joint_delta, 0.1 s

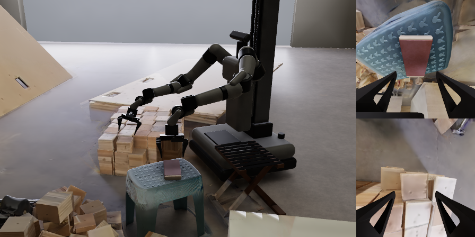R joints -35 18 -30 -77 -30 42 -59, 623 -132 272, 34 18 -92, 89 -38 25, 89. L joints -57 48 -45 -62 -34 -15 -76, 537 437 366, 7 24 -97, -96 26 0, 89. Camera 972 1779 1050, -31 -89 -34, -95 33 0

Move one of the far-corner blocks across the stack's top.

R516486510532487458530500 L525471519540467482522500
